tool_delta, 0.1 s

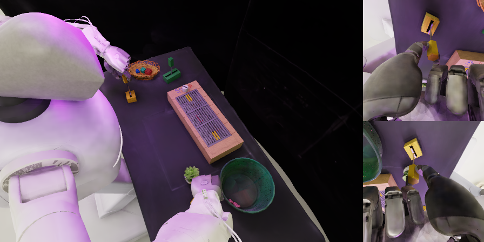R 65 736 158, 11 99 -2, -27 1 -96, 19, tips -46 -81 197, -43 -108 195, -26 -77 97, -6 -79 92, 12 -86 83. L -273 737 694, 5 99 10, 99 -4 -14, 18, tips -45 83 193, -43 112 194, -27 81 94, -5 83 90, 13 89 80. Camera 891, 0 85 53, 100 0 0

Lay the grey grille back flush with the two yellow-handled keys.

R499499505501500499481t500500500i500500500 L499500505500500500482t500500500i500500500
